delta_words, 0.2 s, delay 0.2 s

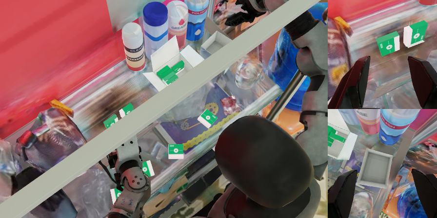R 173 765 584, -45 85 26, 47 -2 88, 61. L -117 901 306, -34 42 84, 94 18 30, 44. Camera 959, 0 92 39, 100 0 0

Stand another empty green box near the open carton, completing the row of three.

R left 37 down 20 near 48 tipnear 2 ccw 16 tipright 5 close 1 L right 9 up 4 near 35 tipnear 11 cw 16 tipleft 2 close 1
